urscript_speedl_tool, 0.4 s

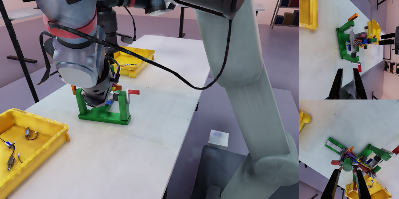R -169 320 803, 1 100 0, 39 -1 -92, 36. L -154 328 553, -8 74 67, 28 -63 73, 21. Camera 538, 0 54 84, 100 1 0

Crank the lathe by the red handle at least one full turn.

speedl(in_tool([0.056, -0.014, -0.001, 0.16, -0.16, -0.62]), a=5) # right
rq_move(55) # right
speedl(in_tool([-0.134, 0.068, 0.093, -0.37, 0.42, -0.28]), a=5) # left
rq_move(100) # left
